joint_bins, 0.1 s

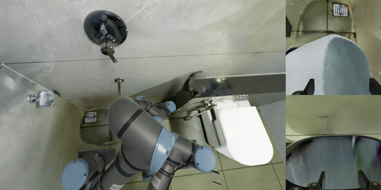R joints 59 -193 -106 -36 61 -13, 88 -48 151, 93 0 -38, 0 100 0, 56. L joints -136 -136 -109 -43 115 -141, 325 -63 456, 9 50 -86, 99 -1 10, 87. Camera 121 26 1457, 34 -9 -94, -9 -99 6

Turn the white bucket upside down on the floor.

129 126 131 126 129 128 162 128 128 128 128 128 128 254
